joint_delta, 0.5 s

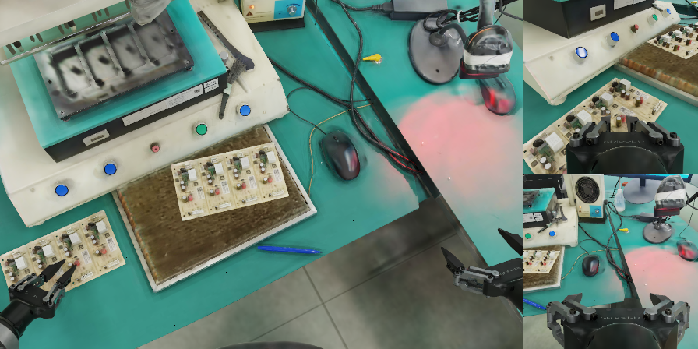R joints -122 72 71 134 21 -33 -39, 290 -334 197, 76 25 -60, 28 -96 -4, 102. L joints 76 -2 40 -100 -63 -37 -8, 300 389 24, 74 -33 -59, -41 -91 0, 24. Camera 88 16 1037, 36 -1 -93, -3 -100 0

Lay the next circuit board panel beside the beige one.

L501550500436496507478499
